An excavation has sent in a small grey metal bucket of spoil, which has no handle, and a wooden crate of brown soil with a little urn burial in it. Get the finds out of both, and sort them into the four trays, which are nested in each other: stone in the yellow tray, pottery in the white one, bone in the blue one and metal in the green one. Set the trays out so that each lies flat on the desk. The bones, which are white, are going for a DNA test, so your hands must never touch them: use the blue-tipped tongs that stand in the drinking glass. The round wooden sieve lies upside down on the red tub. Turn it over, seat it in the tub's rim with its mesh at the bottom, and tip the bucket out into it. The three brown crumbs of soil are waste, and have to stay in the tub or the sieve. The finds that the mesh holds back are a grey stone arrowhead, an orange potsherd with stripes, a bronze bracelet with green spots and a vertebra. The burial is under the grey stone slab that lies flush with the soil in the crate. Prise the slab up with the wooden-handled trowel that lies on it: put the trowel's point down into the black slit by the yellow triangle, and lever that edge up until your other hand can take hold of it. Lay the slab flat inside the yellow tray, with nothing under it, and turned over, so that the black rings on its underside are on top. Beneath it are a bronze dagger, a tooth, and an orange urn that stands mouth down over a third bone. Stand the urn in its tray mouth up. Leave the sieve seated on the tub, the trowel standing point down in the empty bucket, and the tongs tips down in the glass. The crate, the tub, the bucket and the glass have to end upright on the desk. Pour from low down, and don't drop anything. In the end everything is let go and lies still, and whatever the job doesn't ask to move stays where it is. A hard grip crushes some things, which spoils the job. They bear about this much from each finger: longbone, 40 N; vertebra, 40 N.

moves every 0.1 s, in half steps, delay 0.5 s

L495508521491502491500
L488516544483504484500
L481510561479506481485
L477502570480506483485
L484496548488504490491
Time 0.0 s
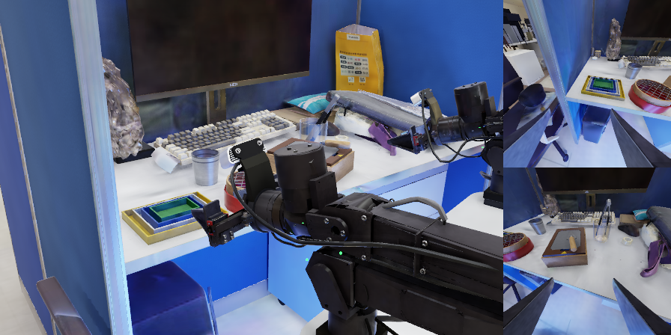C520 R584585523423532556560503580088 L483578421427521565567500574088

L484502548487504487483
L480512559479504481484
L487512546483504484492
L490516543481504485484
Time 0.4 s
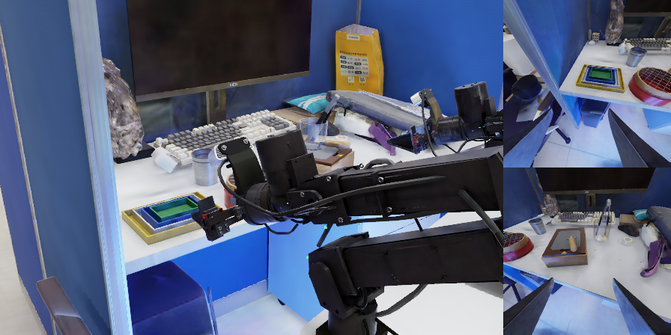C520 R584585523423532556560503580088 L481584429434540563570502572078

L485520555476506478484
L490516543482504482491
L493518544481506480484
L492524555475508477484
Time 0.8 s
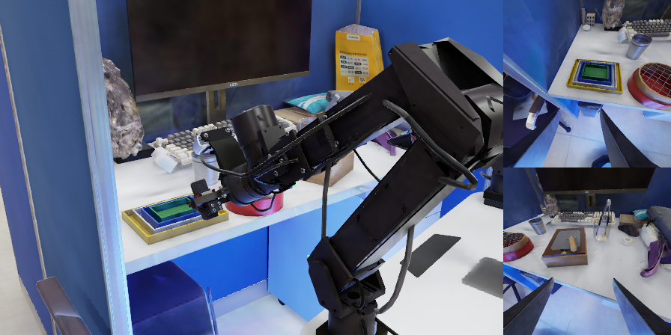C520 R584585523423532556560503580088 L478586439441554560572503569058

L493516544482506482491
L496520542479506481484
L492524551475506477484
L494518543481506480491
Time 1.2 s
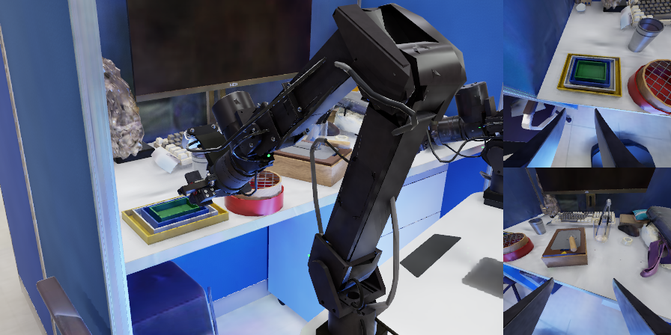C520 R584585523423532556560503580088 L475589447449568553574504567039

L498518532482506482500
L497516535482506482500
L497516535482506482500
L501514524484504486500
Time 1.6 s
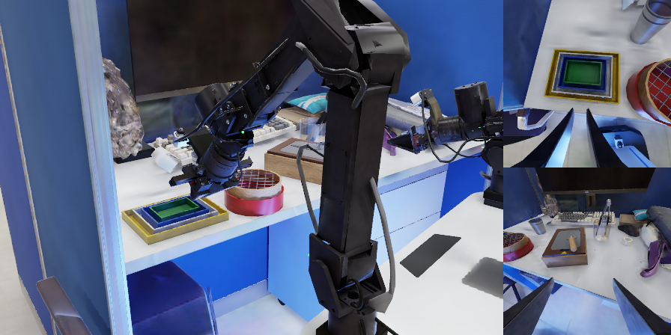C520 R584585523423532556560503580088 L472593457459580544577504563017

L503510519488504488500
L504508516490504489500
L503506514491504491500
L504506512491502491500
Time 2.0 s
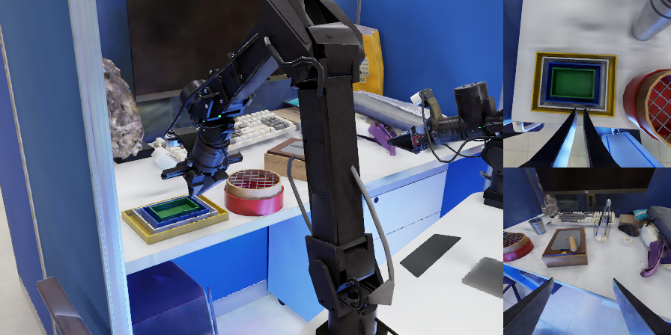C520 R584585523423532556560503580088 L470596466470589535580503560012

L503506510491502491500
L503506510494502492500
L503504510494502492500
L505502506495502494500
